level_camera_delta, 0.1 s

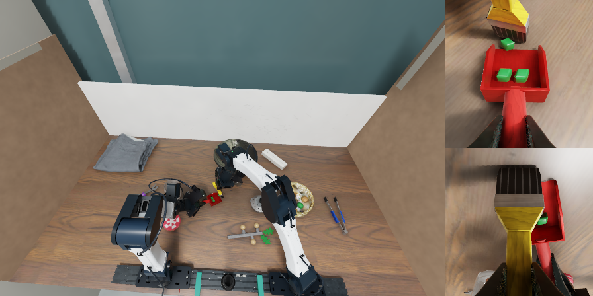R 0 788 450, -35 93 -9, 25 0 -97, 17. L -76 843 394, 71 59 39, 50 -1 -87, 16. Camera 882, 2 74 67, 100 -2 0

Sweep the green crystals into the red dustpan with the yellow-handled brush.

R488496491498499501485 L500500500500500500484
